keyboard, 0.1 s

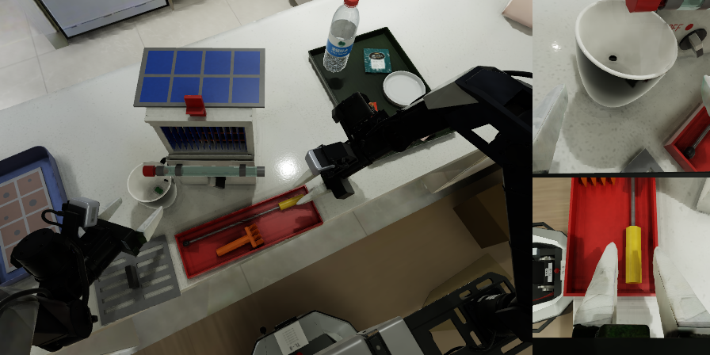R 71 661 235, -73 62 -29, -37 0 93, 26. L -253 624 189, 40 36 85, 91 -29 -30, 98. Camera 717, 0 93 38, 100 0 0

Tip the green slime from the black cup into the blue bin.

L> a2 f4 i1 e1 j1
